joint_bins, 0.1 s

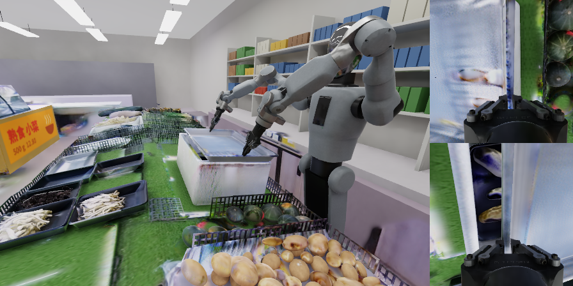R joints -86 -28 9 72 -70 28 43, 478 -619 232, 53 28 -80, -5 95 31, 12. L joints 111 77 -68 -105 -10 -13 24, 489 -46 246, 29 -34 -89, 10 94 -32, 10. Camera 929 792 593, -31 -90 -29, -95 33 0

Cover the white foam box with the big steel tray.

122 127 128 122 129 126 133 0 134 126 119 130 131 131 137 0
